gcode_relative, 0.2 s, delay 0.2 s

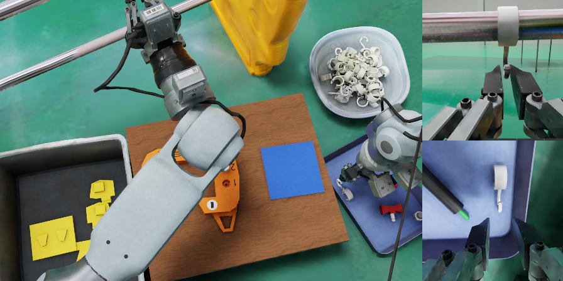R 368 -329 68, 6 10 -99, -35 93 7, 25. L 644 84 574, 95 26 17, 26 -97 1, 10. Camera 114 61 1193, 35 -8 -94, -21 -98 0

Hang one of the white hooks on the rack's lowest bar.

T1 G91 G1 X0.0 Y0.0 Z0.0 A0.0 B0.0 C0.0 S24.5
T2 G91 G1 X-1.8 Y-0.6 Z0.8 A0.0 B0.0 C0.0 S0.0
